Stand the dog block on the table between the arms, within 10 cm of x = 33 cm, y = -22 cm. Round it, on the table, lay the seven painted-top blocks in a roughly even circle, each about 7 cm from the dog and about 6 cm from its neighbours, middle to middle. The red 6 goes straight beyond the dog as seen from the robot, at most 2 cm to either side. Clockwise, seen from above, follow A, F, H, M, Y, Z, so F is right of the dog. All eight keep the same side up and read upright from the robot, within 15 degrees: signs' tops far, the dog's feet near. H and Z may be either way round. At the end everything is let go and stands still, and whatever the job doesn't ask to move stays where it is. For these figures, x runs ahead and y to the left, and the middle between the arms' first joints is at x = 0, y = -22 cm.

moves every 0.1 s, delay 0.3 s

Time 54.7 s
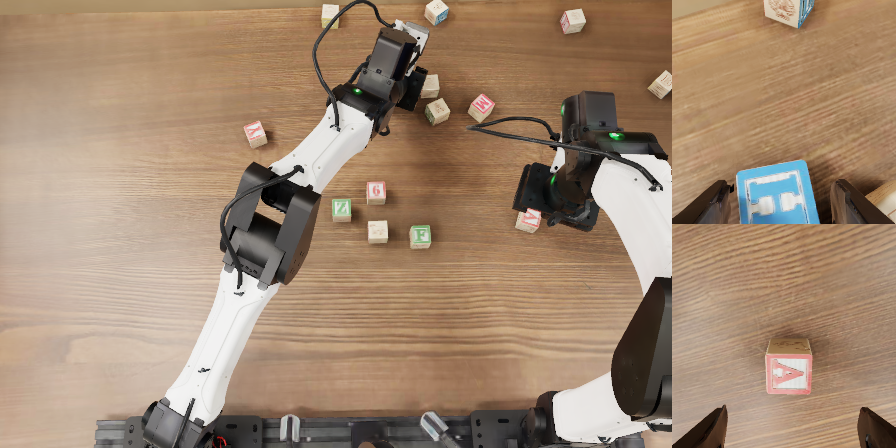C572 R576708321501599511595502467063 L528720394532563570591500459046

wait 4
L500501499499500500460
L500501499499500500460
L500501499499500500470
L500501500500500500471
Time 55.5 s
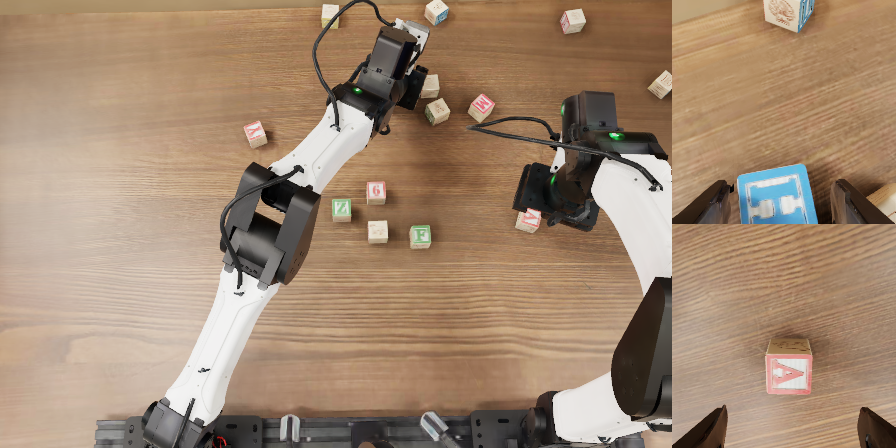C572 R576708321501599511595502467063 L528720394532563571591500459031

L500501500500500500471
hold
L500494500
L500487500501500499490
L501473498503501498490
L501459495504502497490
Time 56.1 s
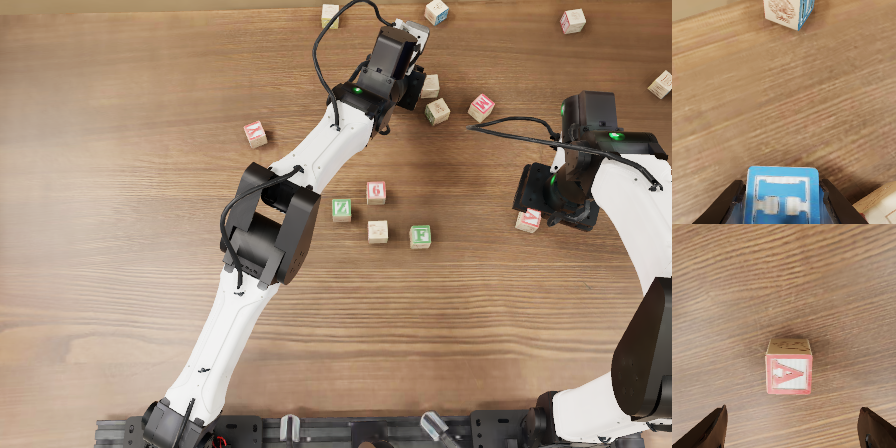C572 R576708321501599511595502467063 L528720394532564570591500459030

L502447482504506498490
L503435471506511498490
L504433453507519499490
L504440436506525501490
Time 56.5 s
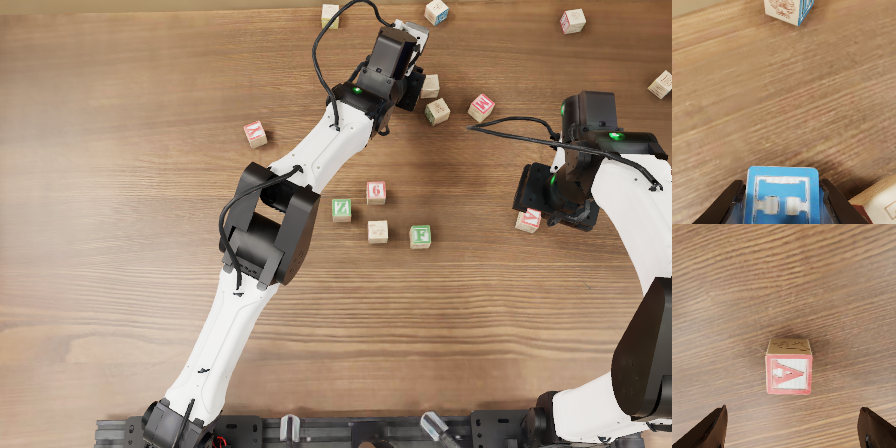C572 R576708321501599511595502467063 L527719391532565569591499458030

L504458420504531503490
L506472411503535503490
L506482406503538503490
L505485404504539501490
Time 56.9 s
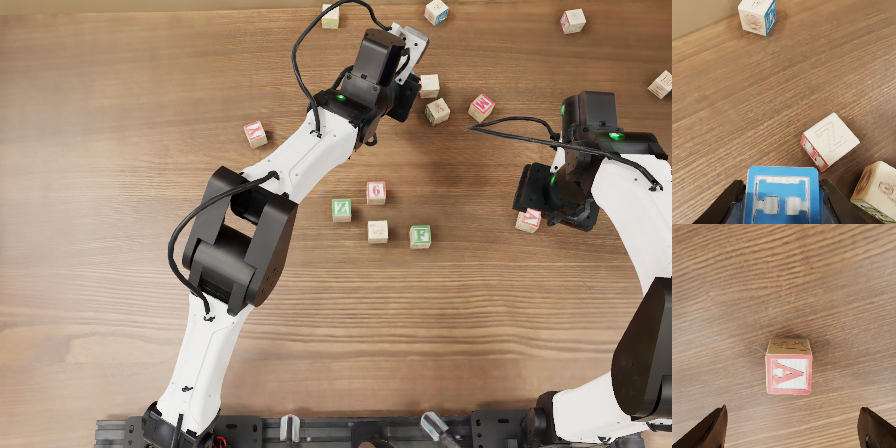C572 R576708321501599511595502467063 L525704375543564564582501443030

L505486404506540499490
L505487404507540497490
L505491404507540496490
L504495403507540494490
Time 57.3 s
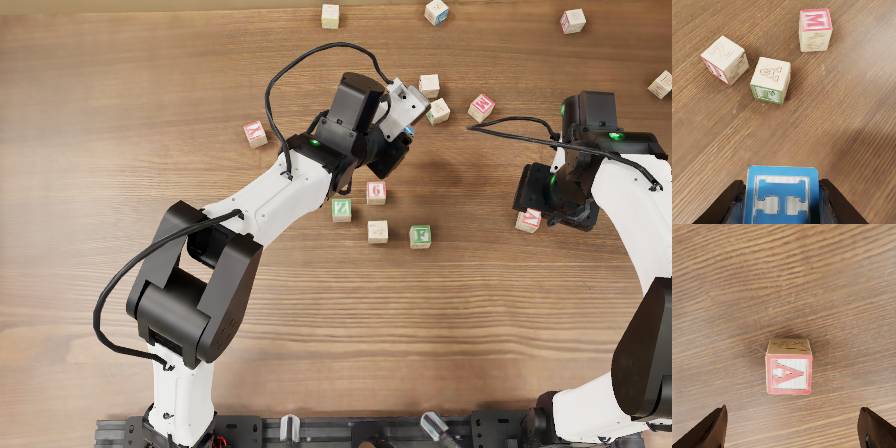C572 R576708321501599511595502467063 L524703346560566545558502419030

R497502501500499500500 L503501411506537493490
R495504501499498500500 L502506417505534492490
R496512499497498500500 L502517434502528494490
R497519498495499500500 L500527446498522497490
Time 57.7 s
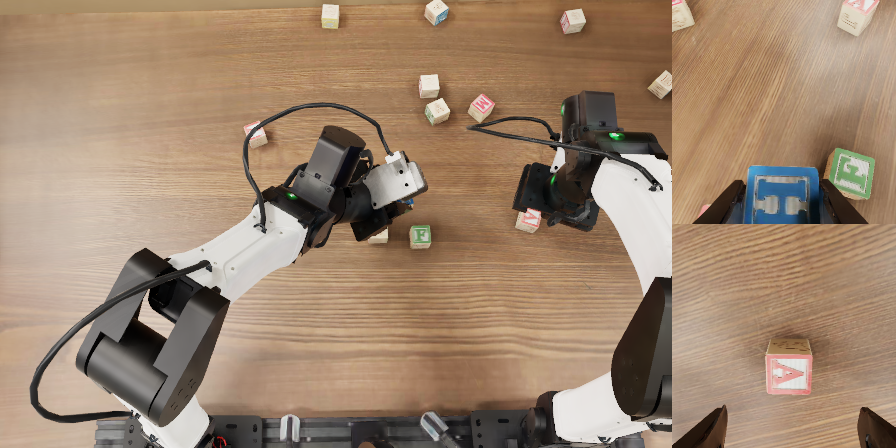C572 R576708321501599511595502467063 L524705318574564522526503404030

R497525497493499501500 L500526464497515498490
R496529495492499501500 L499529474496510500490
R497527497493499501500 L499524481496507500490
R497524498494499500500 L500518484497506500490
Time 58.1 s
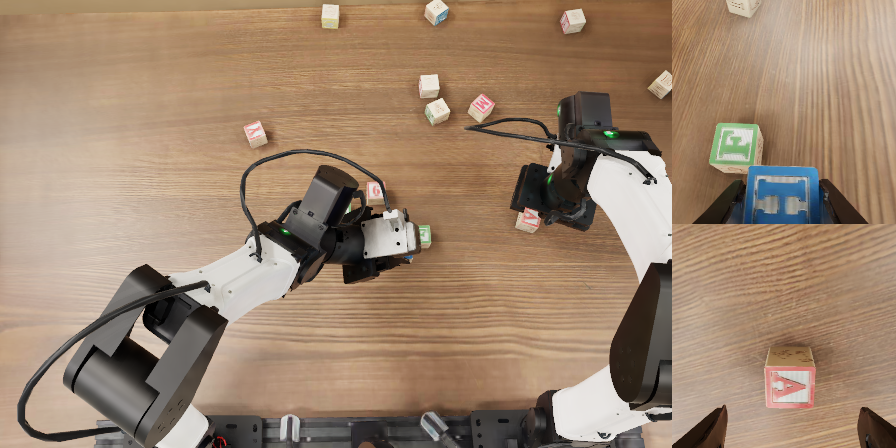C572 R576713322501600507595501467063 L524712304578562506506501400030

R499517497495499500495 L499511489498504500490
R500510497497500500495 L499505493500503499490
R500503499 L500501494501503499490
L500499494501503498490
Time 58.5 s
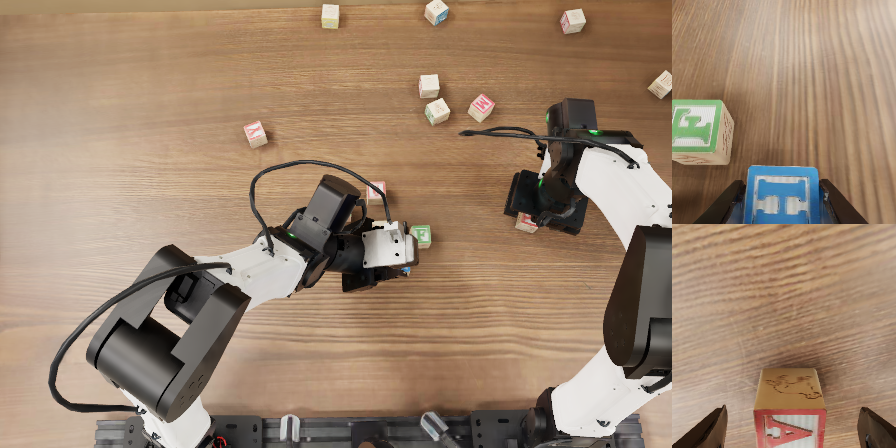C572 R576721321501600499595499467062 L523719302577564501503498400030

L500499494501503498490
L500499494501503498490
L500499493501503498490
L500499493501503498490
L499499493
L498500493
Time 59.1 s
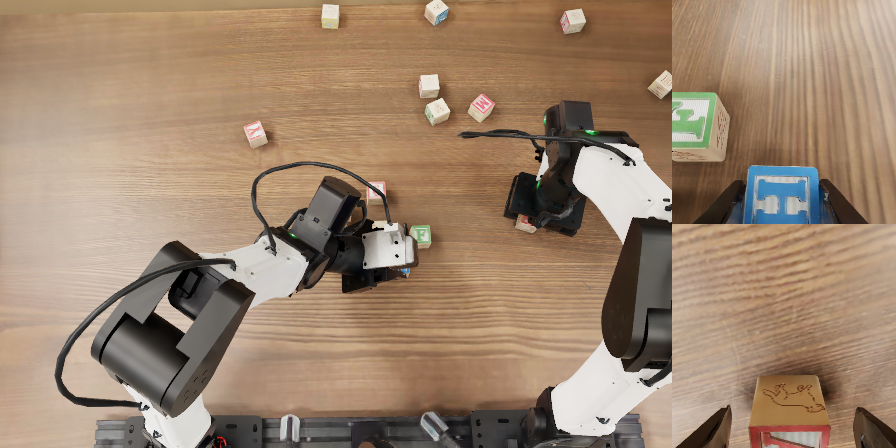C572 R576722321501600499595499467059 L524719303577563501503498400030

L499500494
L499499497
L500498499
L501497500
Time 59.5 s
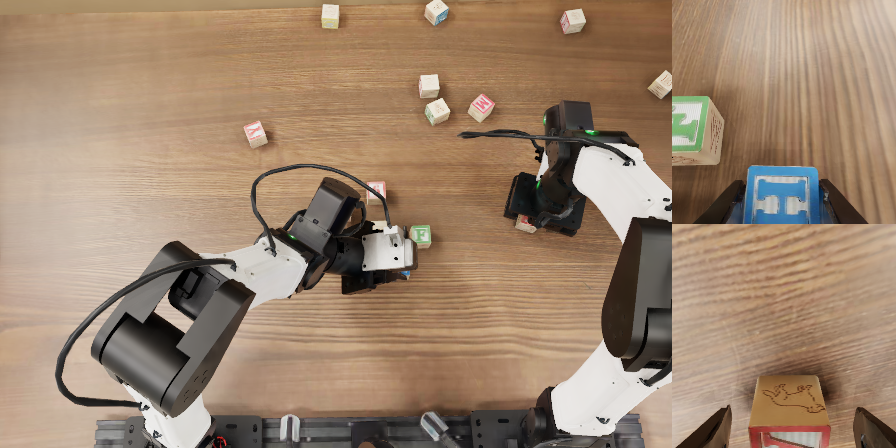C572 R576722321501600499595499467059 L523720301578563500501498400030

L500497501
L501497501
L501497501
L500497501
L501498501
L500499500
hold
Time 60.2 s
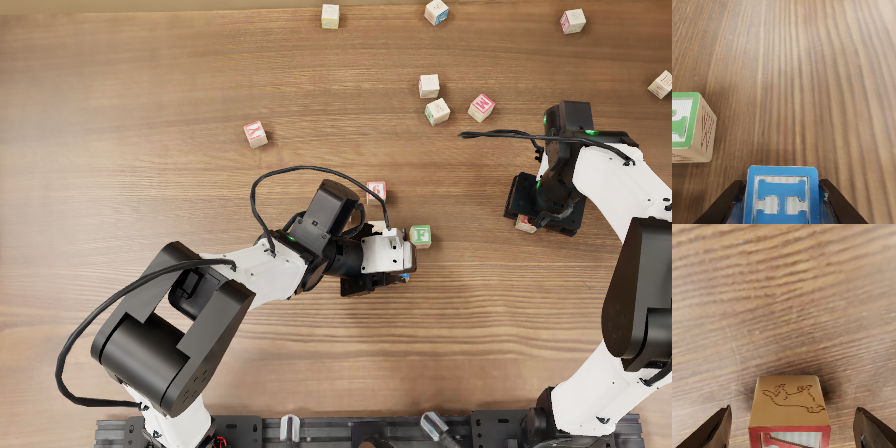C572 R576722321501600499595499467059 L523719301578563499501498400030

hold
R500500499500500500460 L500500500499499501514
R500500499500500500460 L500500500499499501513
R500501499500500500462 L500500500500499500511
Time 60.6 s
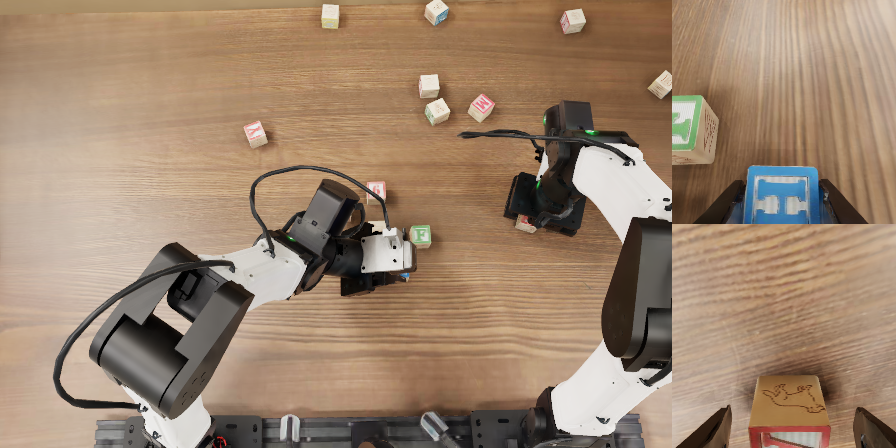C572 R576722321501600499595499467059 L523719301578562499501498400030

R500500499500500500471
R500500499500500500471
R500500499500500500471
R500493500501500500490 L498494502
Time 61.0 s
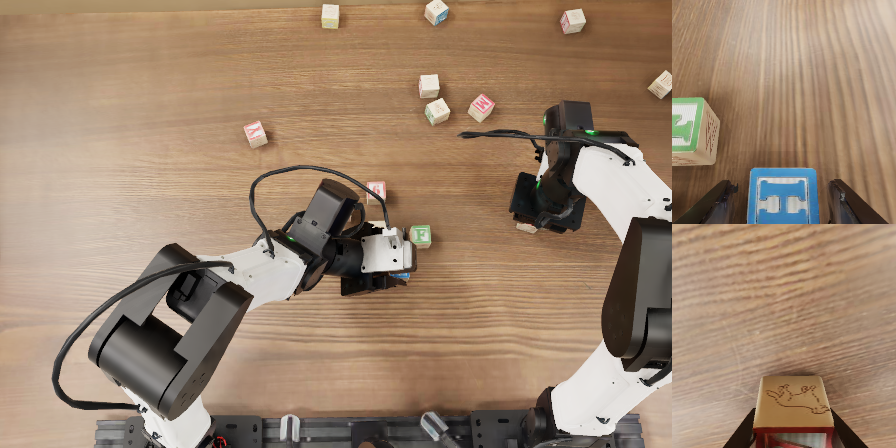C572 R576722321500600499595499467029 L523719301578562500500499400042

R500486500503500500490 L497486503502499499500
R497475500506498500490 L493479503502498499500
R495465502509495499490 L490475503502497499500
R486453506512485499490 L486471508501494501500
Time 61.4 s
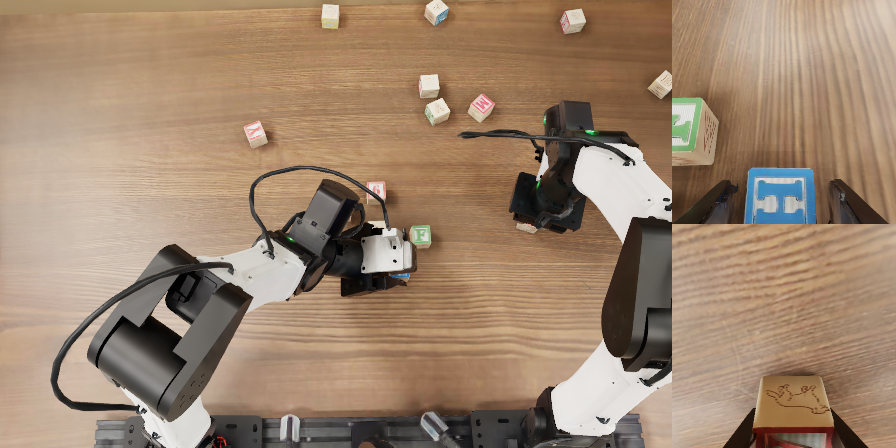C572 R576722321500600499595499467029 L523717301578562500501499400042

R477449508512476498490 L482467515500490501500
R465456509510461497490 L473469530496480504507
R457461512509451496490 L468470541491472507507
R451478509505441495490 L459482554484461511511
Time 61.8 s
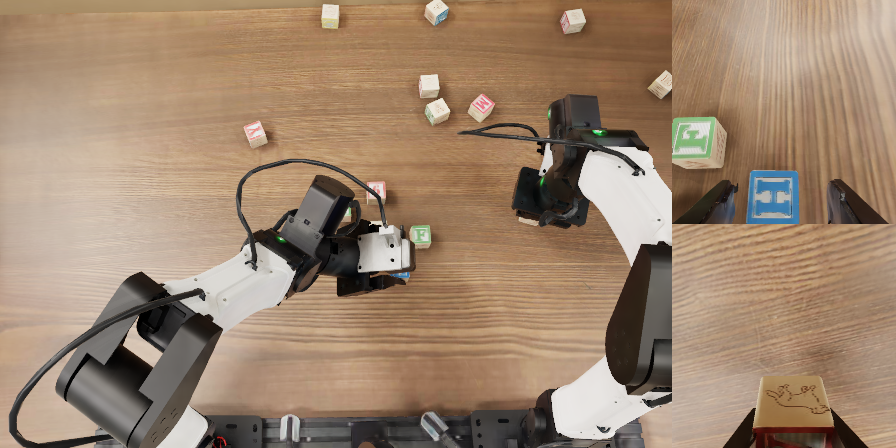C572 R572712322501600507597501478029 L521708299578562502503499400042

R448491508501436495490 L453492563479454514508
R447497507500433494490 L446498568477447515511
R447501506499432493490 L443501571476444515508
R447505505499432493490 L440505570477442515500
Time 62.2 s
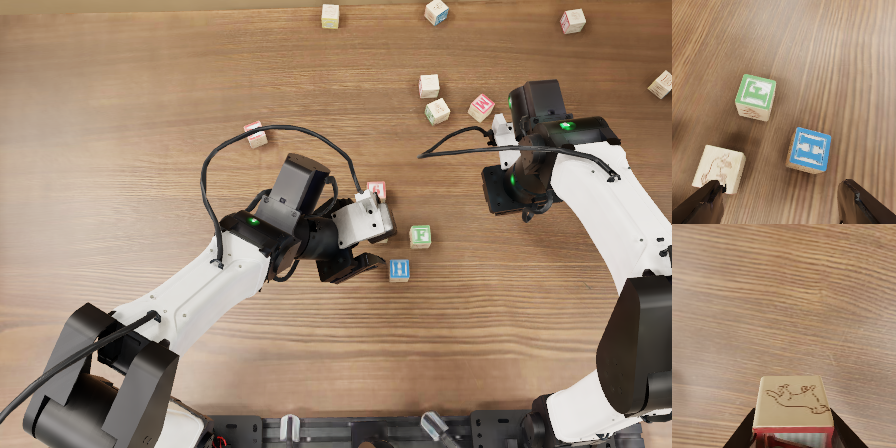C572 R557705325498599512595498532029 L509702310568572514535485408056

R447508507500432494490 L438505571479441515500
R452516507499438495490 L437506570482441515500
R457522506498444495490 L435508569484440516500
R468524505498457496490 L435510566487442516500
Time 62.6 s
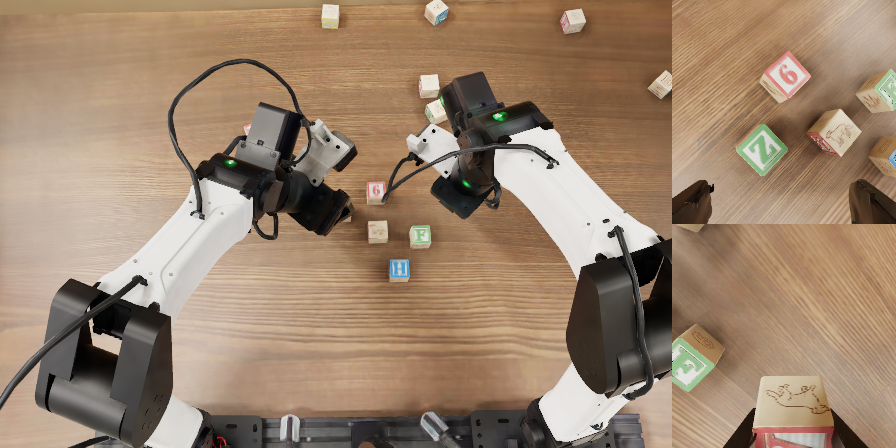C572 R539707327497600509553494585029 L493701329544586524580474446064

R476524504497467496490 L435512563490444516500
R487519504498480498490 L441512555493451515500
R492516505499488498490 L447512547495457514500
R498511501498494498490 L461513532497469511500
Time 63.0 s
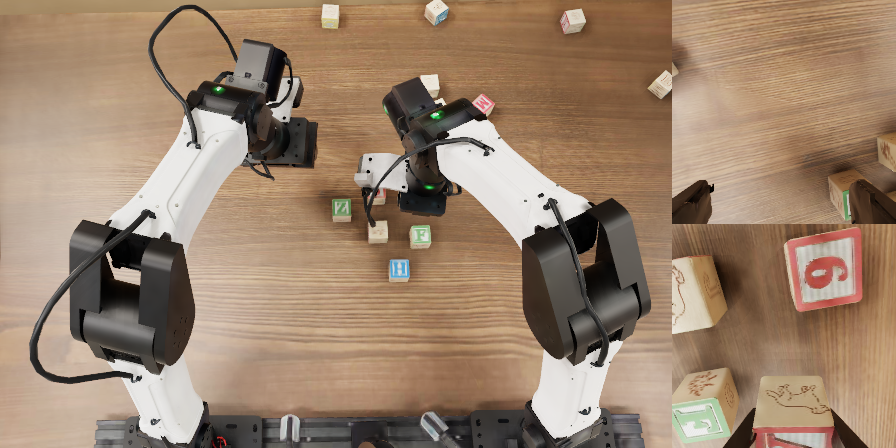C572 R528716328499600502507498600029 L477702349517596524598483501064

R502509498498497498490 L473513521499479508500
R501505499 L481511511499487506500
R501502499 L484509507499492504500
R501502499 L486508506499495504500
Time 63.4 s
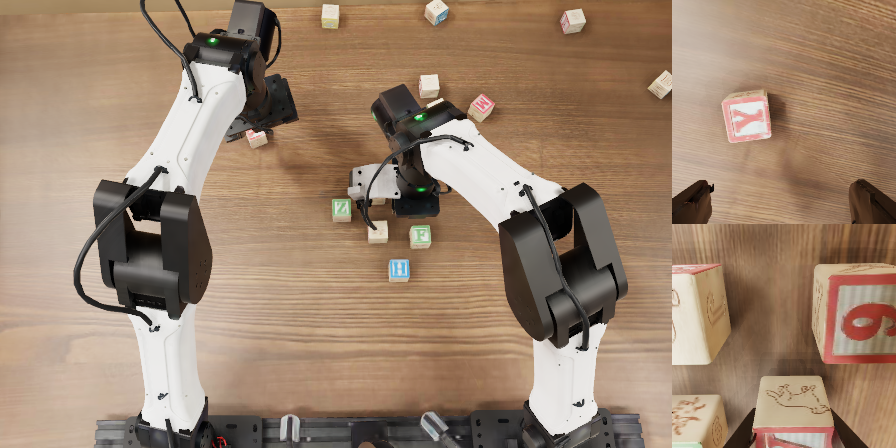C572 R527721328500600499498501600029 L467705360500598522594493534064

R501502499 L487508506499496504500
R501502499 L487508506499497504500
R500502499 L487508506499497503500
R500502499 L489508504499498503500
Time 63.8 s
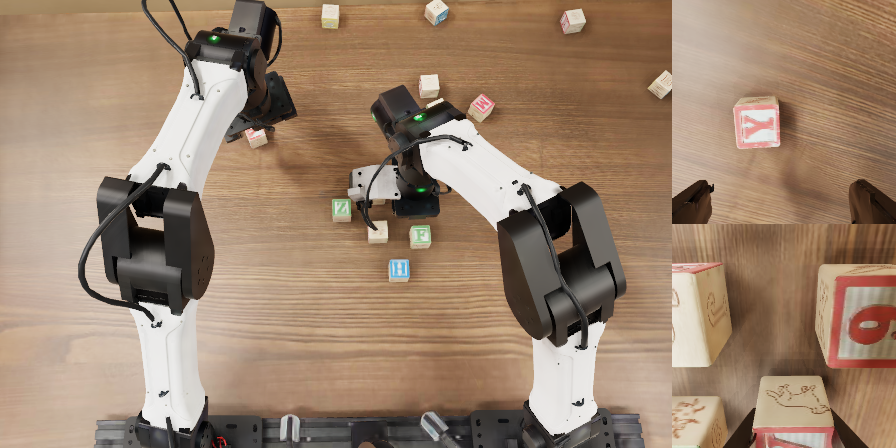C572 R527721328500600499498501600029 L467705360498598522592494538064

R500502499 L492505502
L496501502
hold
hold
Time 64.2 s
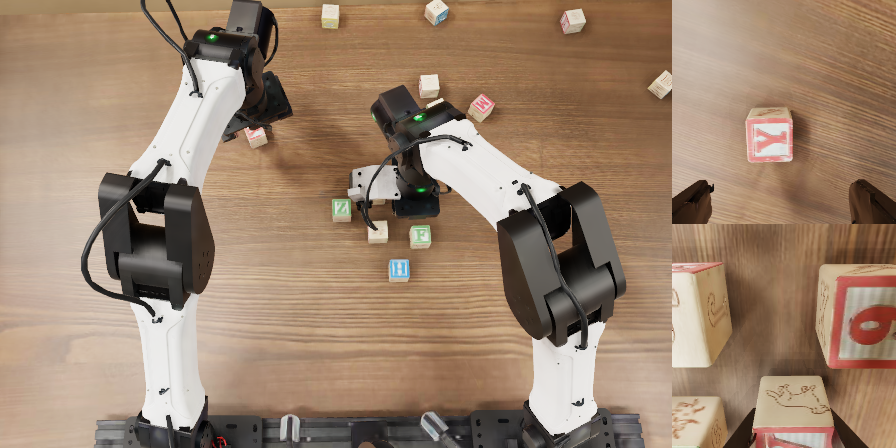C572 R527721328500600499498501600029 L464707361495598521592497540064

hold
hold
R500500500500500500519
R500500500500500500519
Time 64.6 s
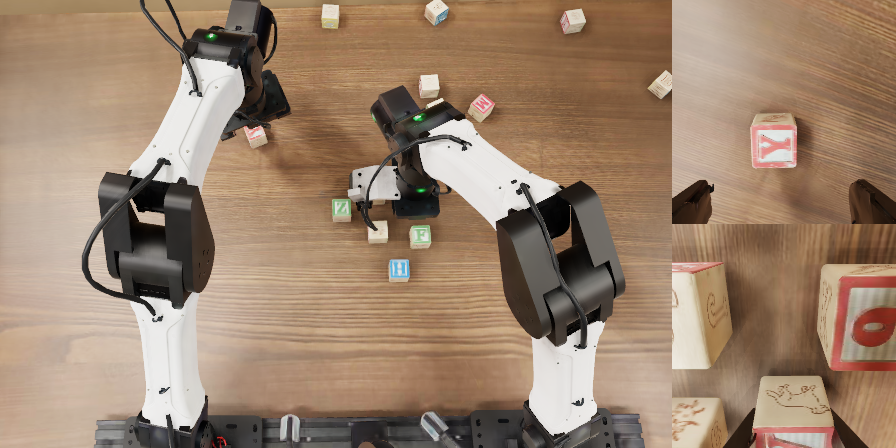C572 R527722328501600499497501600029 L463707361494598521592497540064

R500500500500500500516
hold
hold
hold
R500494500501500501500
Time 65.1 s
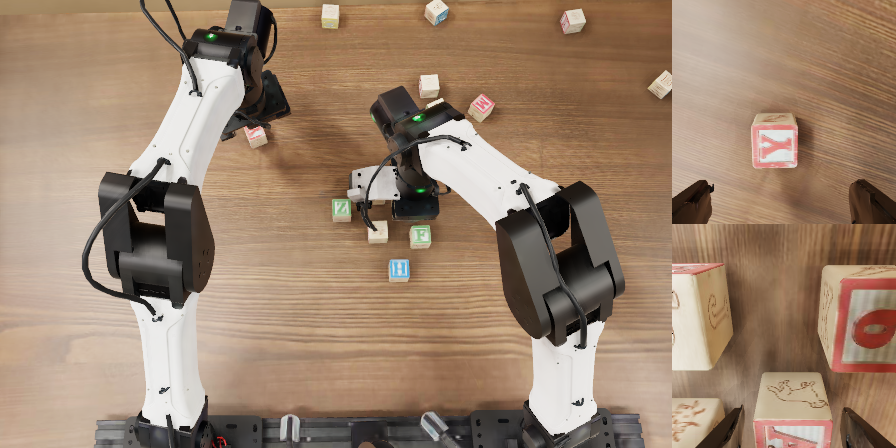C572 R527722328501600499497501600047 L463707361494598521592497540064

R500488500
R500477499504500502500
R499467501507500504500
R502454505510503504500
R504447509512506504500
R509451515512517504508
R513455522512527504508
R519469529510541503511
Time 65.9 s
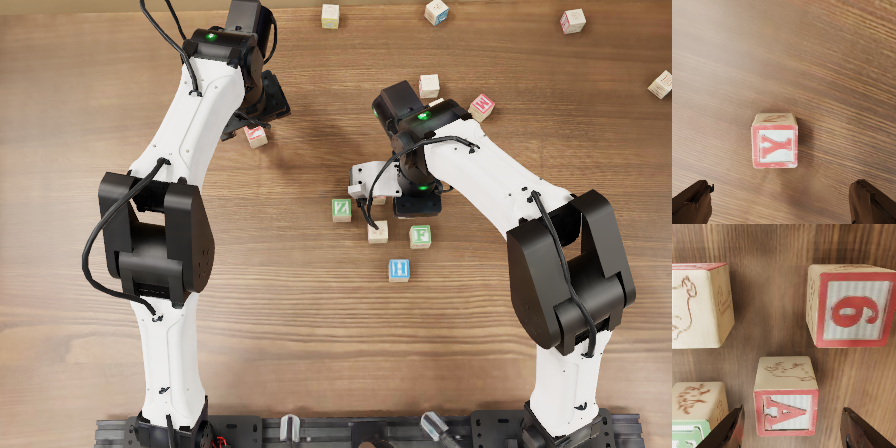C572 R527714329498600504497496600047 L463707361494598521592497540064

R526481534509552502508
R530485538510561502500
R532490538510565503500
R534493539511568505500
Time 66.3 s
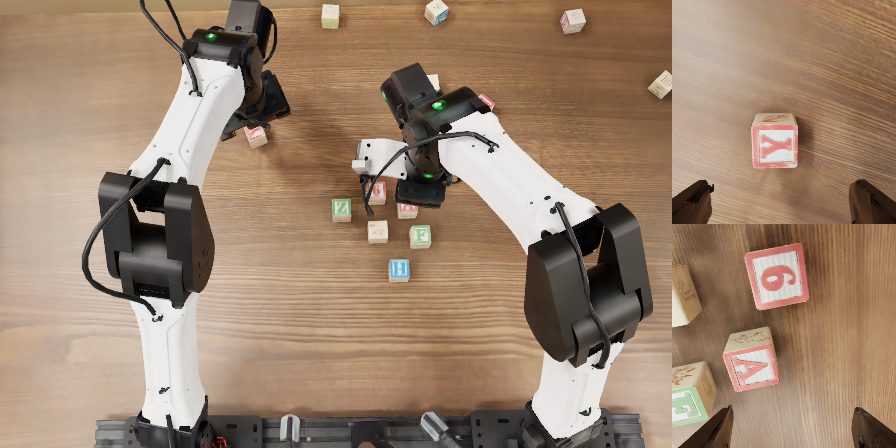C572 R530707335499599514527487595061 L463707361494598521592497540064

R534492540513569506500
R535492540515569507500 L497503500499499500500
R534492541516569508500 L494505501499498499500
R534494542518569509500 L494512502498498500500
